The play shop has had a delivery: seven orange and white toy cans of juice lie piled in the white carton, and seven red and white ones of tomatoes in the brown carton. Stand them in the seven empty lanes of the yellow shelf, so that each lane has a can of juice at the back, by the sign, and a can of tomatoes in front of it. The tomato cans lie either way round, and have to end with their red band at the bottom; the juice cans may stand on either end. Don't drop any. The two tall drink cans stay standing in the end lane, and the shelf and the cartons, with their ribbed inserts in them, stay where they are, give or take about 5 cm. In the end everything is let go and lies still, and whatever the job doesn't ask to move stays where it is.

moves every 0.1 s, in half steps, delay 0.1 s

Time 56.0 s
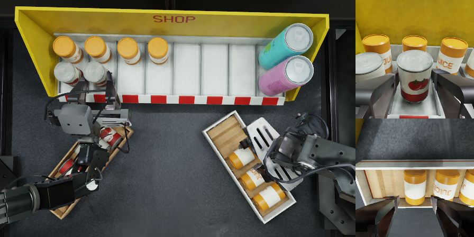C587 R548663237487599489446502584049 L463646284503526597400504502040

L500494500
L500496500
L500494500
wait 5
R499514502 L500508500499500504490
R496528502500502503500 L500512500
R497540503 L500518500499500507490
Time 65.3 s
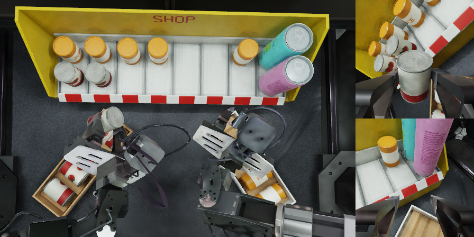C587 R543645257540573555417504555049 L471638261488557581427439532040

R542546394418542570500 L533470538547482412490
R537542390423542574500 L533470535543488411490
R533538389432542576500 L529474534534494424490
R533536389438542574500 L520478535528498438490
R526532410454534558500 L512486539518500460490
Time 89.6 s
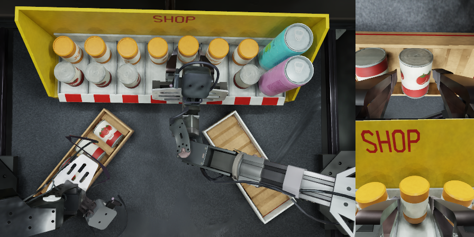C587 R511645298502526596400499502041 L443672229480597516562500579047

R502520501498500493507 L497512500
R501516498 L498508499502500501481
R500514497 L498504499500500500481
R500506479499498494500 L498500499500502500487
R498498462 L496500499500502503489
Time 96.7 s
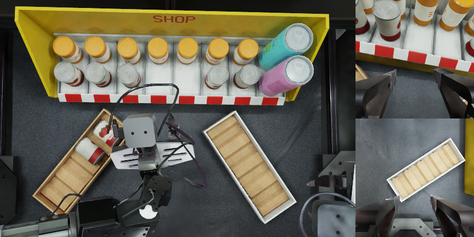C587 R565627221466594500500499400048 L487647259498582557404514476049

L353544442409428468500
L361540436414432465500
L365538431420434462500
L398536435438452469500
L428534443454464477500
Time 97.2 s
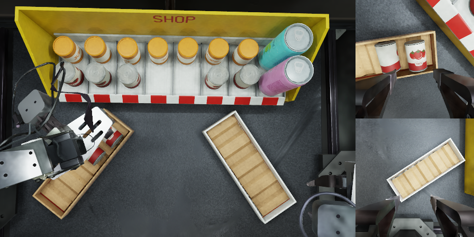C587 R565627221466594500500499400048 L457652247511599500433508427049

L465552455472482493500
L486566470483494502500
L493568484492500506500
L493562489492500509500
L495546491494500508500
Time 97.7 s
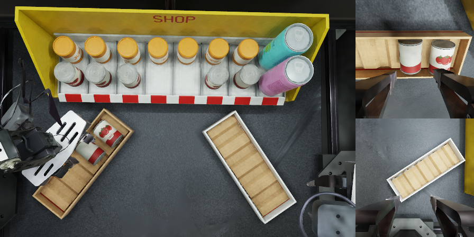C587 R565627221466594500500499400048 L453659242517598491438504422049

L494536492494500508500
L494530492494500508500
L494528492495500509500
L494528492495500509500
L494528492495500509500
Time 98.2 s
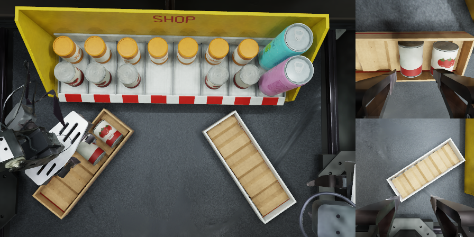C587 R565627221466594500500499400048 L453661241516598490437503422049

L497520495496498505500
L498512496
L498504499
hold
hold
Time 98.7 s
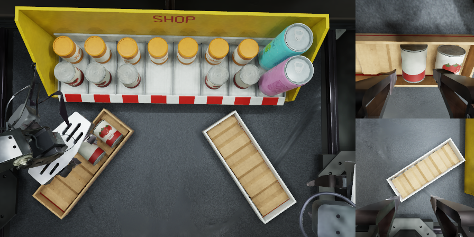C587 R565627221466594500500499400047 L452663241514598489438500422049

hold
L500514500
L502526501
L502538501
L500544500
L499540502
L497532500
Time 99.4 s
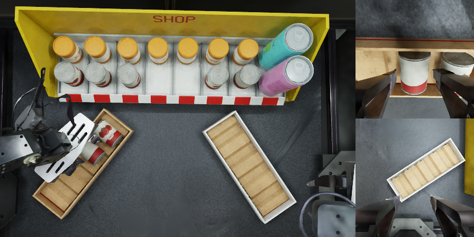C587 R565627221466594500500499400047 L453671241514598489438500421049

L498520499
L498512499
L498506499500502500479
L499502502500502500479
L497500500499502502487
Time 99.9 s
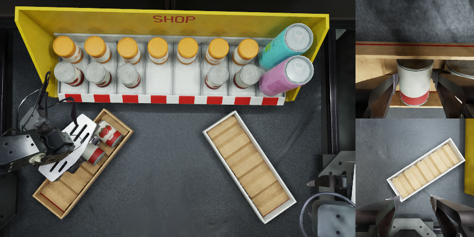C587 R565627221466594500500499400048 L452673240514598489438500421040

L496500499499500502489
L502474501500502500489
L503446503502502501489
L512406502503508503490
L521376500507514504490
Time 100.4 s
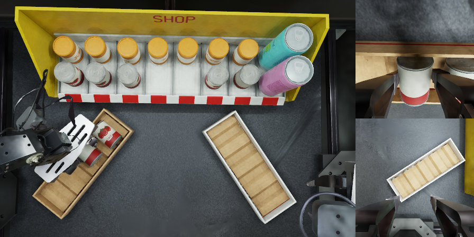C587 R565627221466594500500499400048 L451667240511599488437497422040

L550368515521534515490
L579366537536552525490
L611392564556566533490
L630416582571572536490
L639434595584568534490
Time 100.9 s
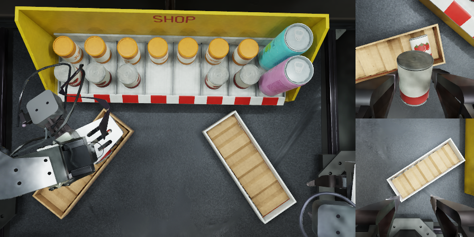C587 R565627221466594500500499400048 L468645249490598517412499452040

L644440602591562529490
L644440605598554520490
L643438606604550509490
L637434604607546500490
L634430599606542495490
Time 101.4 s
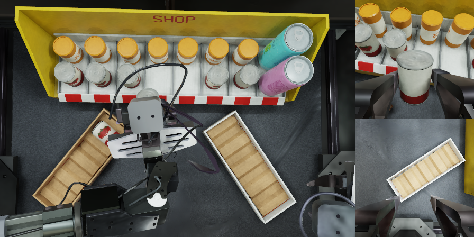C587 R565627221466594500500499400048 L497637272495558581400501493040

L604438582586532491490
L574448567567524491490
L538476542539514494490
L515502520520506498490
L505518507508502496490
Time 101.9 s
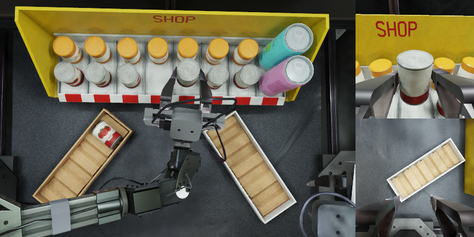C587 R565627221466594500500499400047 L511636284511519598401502510040

L503526503504502495490
L502526501504500495490
L504522498
L503510500
L503498500
